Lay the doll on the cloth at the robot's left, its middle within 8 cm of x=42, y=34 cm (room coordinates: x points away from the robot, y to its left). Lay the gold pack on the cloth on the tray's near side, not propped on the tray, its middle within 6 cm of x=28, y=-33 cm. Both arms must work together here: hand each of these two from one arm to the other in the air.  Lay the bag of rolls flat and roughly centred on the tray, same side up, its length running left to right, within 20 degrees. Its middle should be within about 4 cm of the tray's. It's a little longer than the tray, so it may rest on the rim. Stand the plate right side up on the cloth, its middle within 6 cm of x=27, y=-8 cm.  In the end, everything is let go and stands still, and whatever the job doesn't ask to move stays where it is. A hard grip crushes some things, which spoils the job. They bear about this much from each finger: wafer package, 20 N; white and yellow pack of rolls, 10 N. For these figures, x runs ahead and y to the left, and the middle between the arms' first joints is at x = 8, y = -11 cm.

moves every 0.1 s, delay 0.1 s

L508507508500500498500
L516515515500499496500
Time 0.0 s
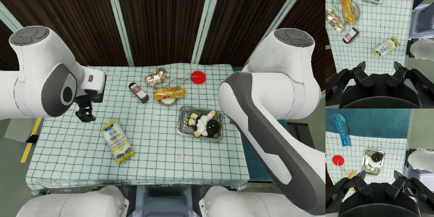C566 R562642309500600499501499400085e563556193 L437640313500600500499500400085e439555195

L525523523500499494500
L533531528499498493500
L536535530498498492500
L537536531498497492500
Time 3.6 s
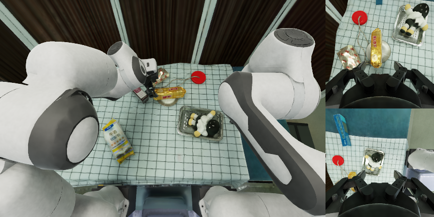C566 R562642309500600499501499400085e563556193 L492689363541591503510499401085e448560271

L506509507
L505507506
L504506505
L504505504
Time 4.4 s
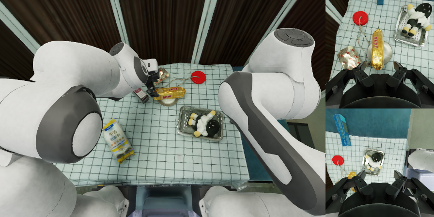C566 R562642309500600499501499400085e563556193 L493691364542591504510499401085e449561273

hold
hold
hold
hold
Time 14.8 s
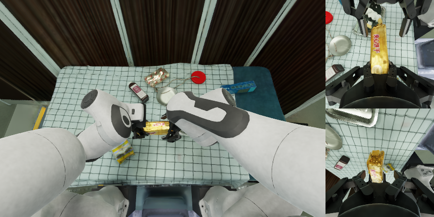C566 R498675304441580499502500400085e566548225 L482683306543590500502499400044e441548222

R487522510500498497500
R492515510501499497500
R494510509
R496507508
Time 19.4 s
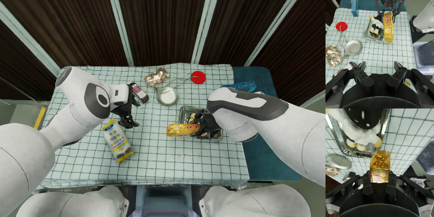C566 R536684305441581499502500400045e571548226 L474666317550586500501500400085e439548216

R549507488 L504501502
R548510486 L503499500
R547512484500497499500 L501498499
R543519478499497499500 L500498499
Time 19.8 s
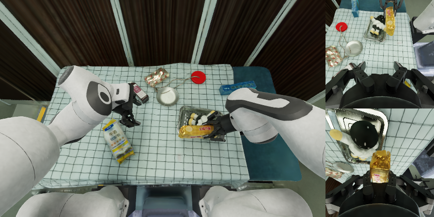C566 R550685303440580500502501400045e572548225 L475667317551586500501499400085e440548218

R540525472498497499500e498499518 L499498498
R536531469497496498500 L499498498
R530537464496496498500 L499498498
R524540462496495497500 L499498498
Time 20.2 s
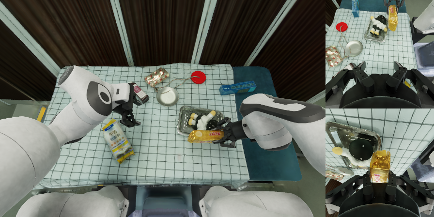C566 R559689297439579502501503400045e573548225 L475667317551586500501499400085e440548218

R520540463496496497500 L500498498
R516533471497497497500 L500498498
R513530477497498497500 L500499498
R511528483498498497500 L500500497
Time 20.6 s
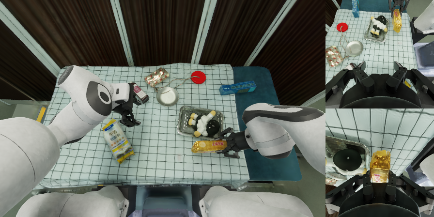C566 R564698287439580499503502400045e573548232 L475666318551586500501500400085e440548218

R510527486498499497500 L500501497
R509526486498498498500 L499501497
R508525488497498498500 L500501497
R508523491497498497500 L500501498
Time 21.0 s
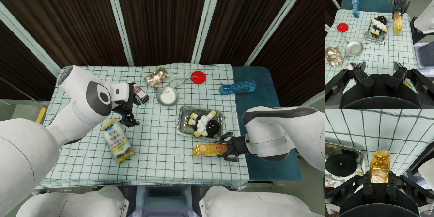C566 R564702285439579500503502400045e573549238 L475666317551586500501500400085e440548217

R508522494497498497500
R508521497498498497500
R507521499498498497500
R507520498497498497500
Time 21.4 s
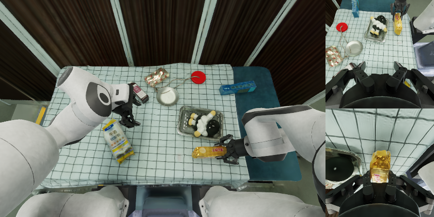C566 R565705283439579500502502400045e573549243 L475667317551586500501500400085e440548217

R507518498497497497500
R506515498497497497500
R505513499497497497500
R504511499498497497500
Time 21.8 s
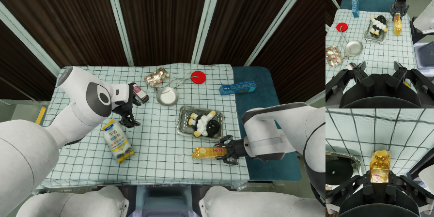C566 R566708283439579500502502400045e573550247 L475667317551586500501500400085e440548217

R504510499498497497500
R504510498498497497500
R504510498497498497500
R503508498498498498500
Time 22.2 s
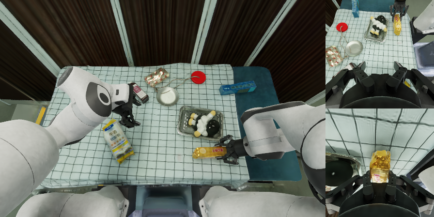C566 R566709283440580499504501400045e572551249 L475667317551586500501500400085e440548217

R502506498
R502504498
R502503497
R502502497
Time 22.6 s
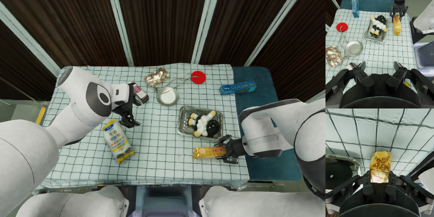C566 R566710284441581497505500400045e572551251 L475667317551586500501500400085e440548217

R502501497
R502501497
R501501498
R501500498
R501500498
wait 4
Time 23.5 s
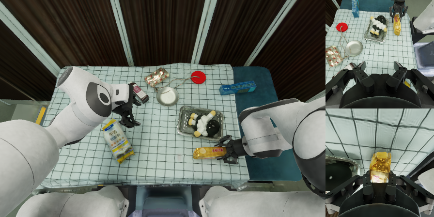C566 R567710283442581497505500400045e572551252 L475667317551586500501500400085e440548217

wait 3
R500499499500501500519
R500499499500501501519
R499499499500501501519
R498498502500500501508
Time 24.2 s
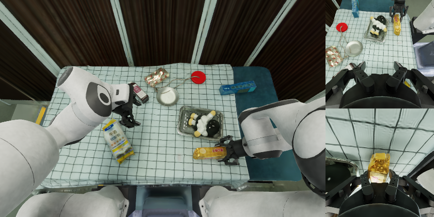C566 R567711282442581496505499400064e572551252 L475667317551586500501500400085e440548217

R498496505
R498496506
R498496506
R498496506
R497496505
R497496504
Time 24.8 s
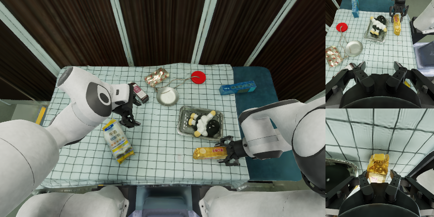C566 R567711282442581497505499400064e572552252 L475667317551586500501500400085e440548217

R497497502
R504486502
R510475501
R520456504
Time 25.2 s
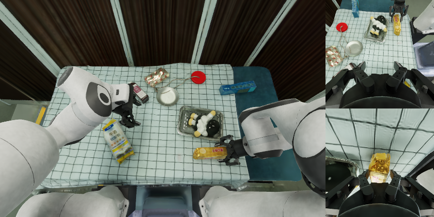C566 R568709282442581494508498400064e573551248 L475667317551586500501500400085e440548217

R527441508502503501500
R527437524504505501521
R524439537505506501521
R513458545503510498521
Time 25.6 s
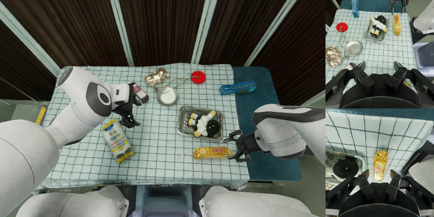C566 R575695286441581495507499400070e575548233 L475667317551586500501500400085e440548217

R504477546499514495509
R499493531496511495500
R491504527496515494500
R489509526497520493500
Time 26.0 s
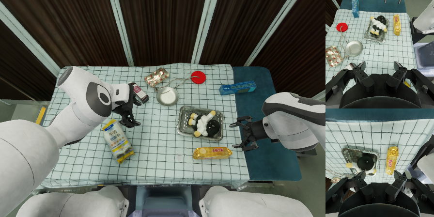C566 R577686299444583503494500400085e573548224 L475666317551586500501500400085e440548217

R487512525497524492500
R486513521497524492500
R488511513497519494500
R490509510498517495500
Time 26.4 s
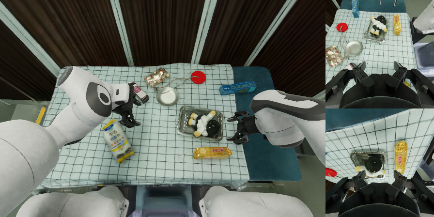C566 R574688307452587512473499404085e572548225 L475666317551586500501500400085e440548217

R492508509499516496500
R493507508499515495500
R493507507499514495500
R495506504499510497500
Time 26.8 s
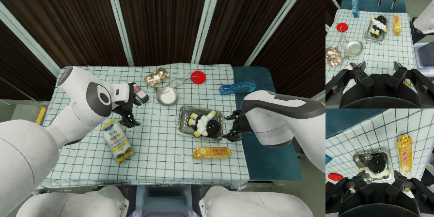C566 R572689310456588517462499407085e571548226 L475666317551586500501500400085e440548217

R495506503499510497500
R496506504499511497500
R496507505499512496500
R495507503499510496500
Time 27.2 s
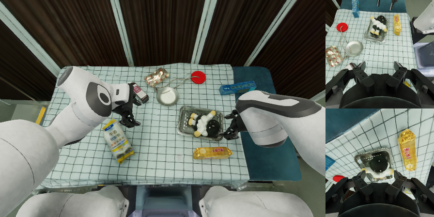C566 R571689312459589520455500411085e571548226 L475666317551586500501500400085e440548217

R497507500498507497500
R499507498498505497500
R501507498499504498500
R501507498499504498500
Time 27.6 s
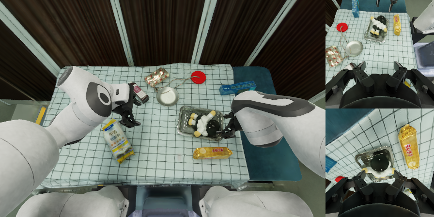C566 R570689313462590522451500413085e570548227 L475666317551586500501500400085e440548217

R501507497499503498500
R500506497
R500505498
R500503500
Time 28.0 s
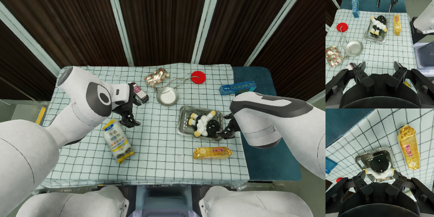C566 R570690312463590522448500414085e570548227 L475666317551586500501500400085e440548217

R501502501
hold
hold
R501499502
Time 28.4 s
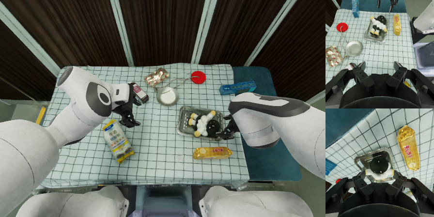C566 R570691312464591522448500414085e570548228 L475666317551586500501500400085e440548217

R500499502
R500499502
R500499502
R500499502
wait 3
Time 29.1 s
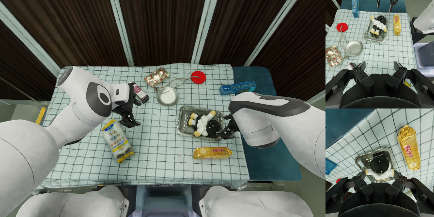C566 R570691313464591522448500415085e570548229 L475666317551586500501500400085e440548217

hold
R496511501
R493521504500498500500
R491532505500496499500
R492541506499494498500
R496543507499494497500
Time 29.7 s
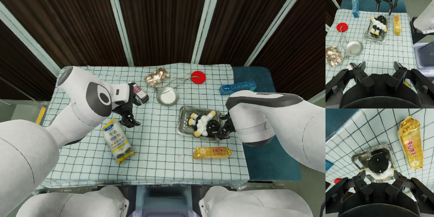C566 R565695313462590523448500415085e569548235 L475666317551586500501500400085e440548217

R498542508499494497500
R500535508499496498500
R499528508500497499500
R498517506
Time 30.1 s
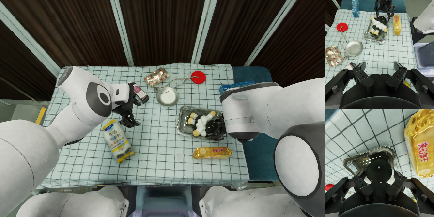C566 R563708315463591520450499413085e563551253 L475666317551586500501500400085e440548217

R499508504
R499501503
R499497503502498501500
R499496502502498501500
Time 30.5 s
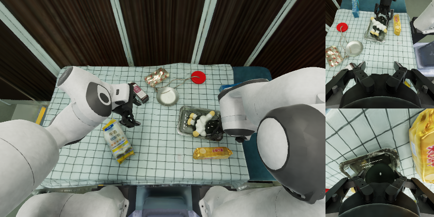C566 R563711315464591519451499413085e561553259 L475666317551586500501500400085e440548217

R499496502502498501500
R499496501502498501460
R500497501502499501460
R500497500501499501460
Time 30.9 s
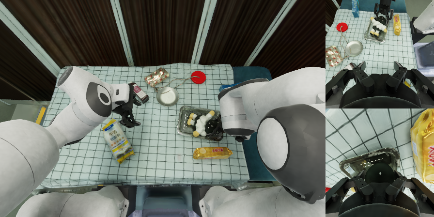C566 R563710316464591520452500412072e561553259 L475667317551586500501500400085e440548217

R501497499501500501460
R501499498500500501460
R501499498500500501460
R501499498500500500460
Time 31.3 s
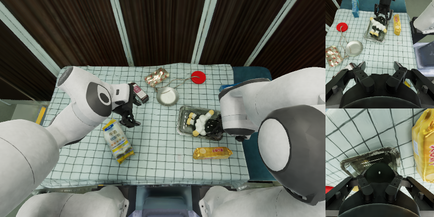C566 R563710316463591520452500412070e562553259 L475667317551586500501500400085e440548217

R501499498
R501499498
R501499498
R501499498
R501487498
R501474498
R498454499
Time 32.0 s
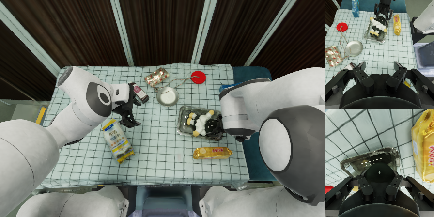C566 R563709316463591519454500411070e563552255 L475667317551586500501500400085e440548217

R493436501501500500490
R476430501502497501490
R461431500503494501490
R451449498503492501490
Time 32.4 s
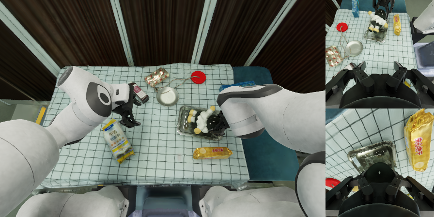C566 R559693317462591516458499409070e567548238 L475667317551586500501500400085e440548217

R447468496502490500490
R451484496500490499490
R452495498498489498490
R451499500498489498490
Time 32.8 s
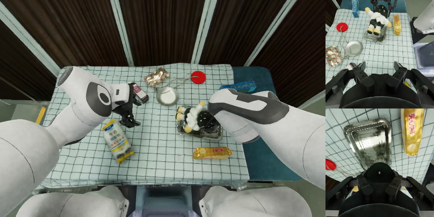C566 R546684316459590516467501406070e569548224 L475667317551586500501500400085e440548217

R450499503498489498490
R448499506498489498490
R447499508498490499490
R447501509497490499490
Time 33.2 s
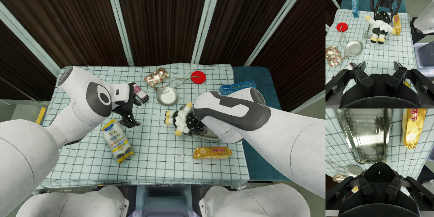C566 R531682314458590510482502402070e567548225 L475667317551586500501500400085e440548217

R448503509497491499490
R451504510497492499490
R455505510497494499490
R460505509497495499490
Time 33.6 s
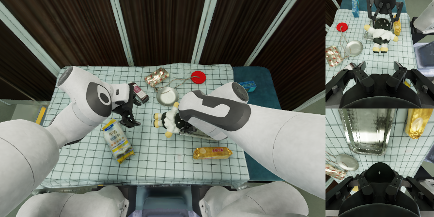C566 R519682315458590505494502400070e565547229 L475667317551586500501500400085e440548217

R468505508497497500490
R472505508497498500490
R475504507
R476504507498499500490
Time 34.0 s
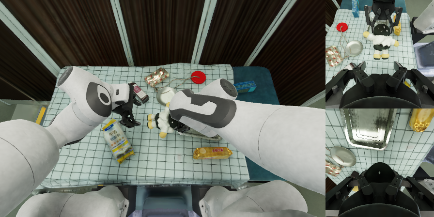C566 R513682315458591502499502400070e563547232 L475667317551586500501500400085e440548217

R476503506
R476503506498499500490
R477503506
R477504506498500500490
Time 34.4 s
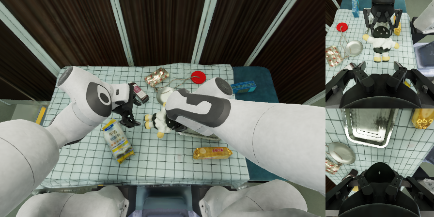C566 R510682316458591501502502400070e562548234 L475667317551586500501500400085e440548217

R480504505
R483504505
R485504505497502500490
R487504505497502500490
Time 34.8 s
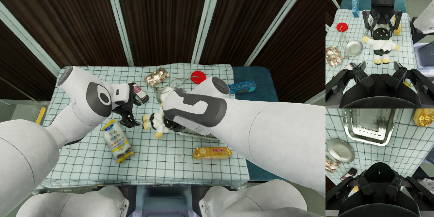C566 R508682316458591501503502400070e561548234 L475667317551586500501500400085e440548217

R487504505497502500490
R487504505498502500490
R488504505
R491504504
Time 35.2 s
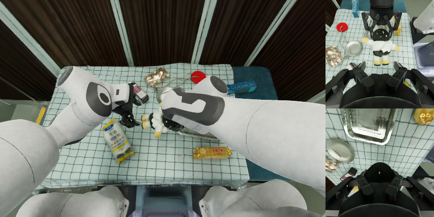C566 R506682316458591500502501400070e560548236 L475667317551586500501500400085e440548217

R496503503
hold
R502499501
R503498500
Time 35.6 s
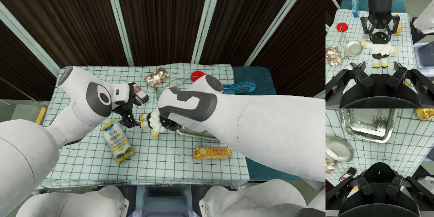C566 R504683317458591498502499400070e558548238 L475667317551586500501500400085e440548217

R503497500
R502497500
R502497499
R502497498
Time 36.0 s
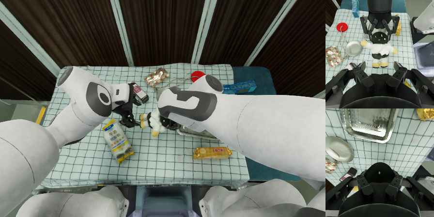C566 R505683317458591499501500400070e558548238 L475667317551586500501500400085e440548217

R502498498
R502498498
R502498498
R502498497 L503513501
R502498497 L507526501500501500500
R502499498 L514537501
L519545500
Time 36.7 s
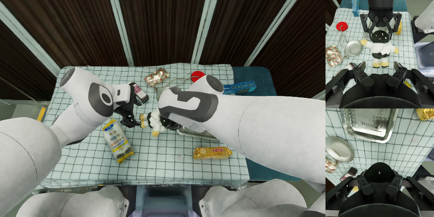C566 R505683317458591500501500400070e559548238 L476669318551586501501500400085e440548220

L521546498
L521543498
L519534499
L517527502
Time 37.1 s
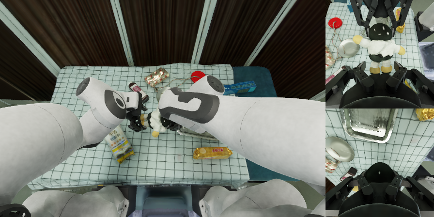C566 R505682317458591500501500400070e559548237 L481682317550586500501499400085e442548232

L512515504
L508507504
L505502504
L504499503
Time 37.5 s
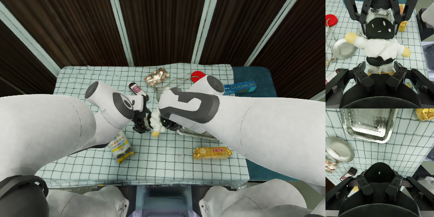C566 R505682317458591500501500400070e559548237 L484687317550587498500498400085e443548239

L503499502
L502499500
L501500500500500500460
L499500500500500500460
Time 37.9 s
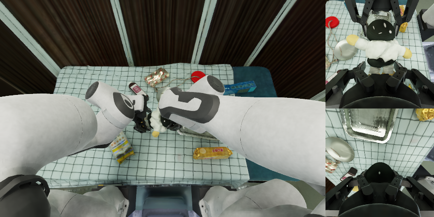C566 R505682317458591500501500400070e559548237 L485687317551586500500499400084e444548240

L498500500500500500460
R497501497 L497500501500500500460
R496501496 L497500501500500500460
R496501496 L497500501500500500460
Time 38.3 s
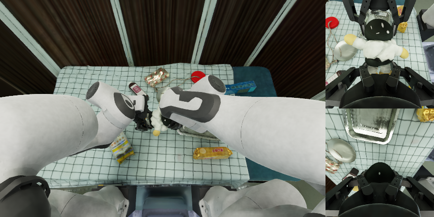C566 R506682318458591501500501400070e559548237 L486687317551586500500499400061e444548240

R496501496 L497500501500500500460
R496501496 L497500501
R496501496 L497500501
R496501496 L498500501
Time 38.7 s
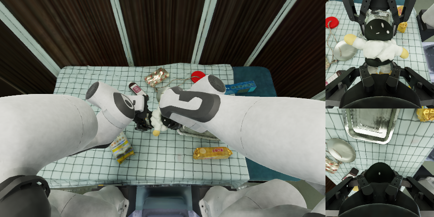C566 R506682318458591501500501400070e559548237 L485687317551586499500499400061e444548240

R497501496 L498500501
R497501496499499500515 L498499502
R498501497499499500515 L499499502
R498501497499499500515 L499499503
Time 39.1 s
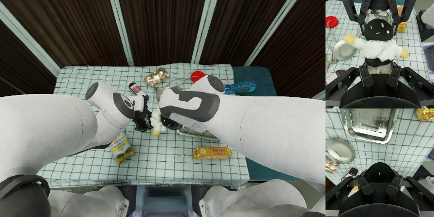C566 R506683318458591500501500400072e559548237 L485688317551586499500499400061e444548240

R499500498500499500511 L499499503
R501499503 L500499502
R501499503 L501499502
R501499503 L501499502
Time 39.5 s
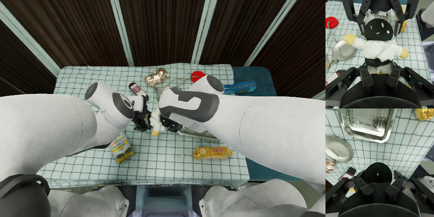C566 R505683316457590498502499400085e559548237 L484688317551586499499500400061e444548240

R501499503 L501499502
R501499503 L501499502
R502499503 L501499502
R502499502 L501499501
R508487502
R514474501
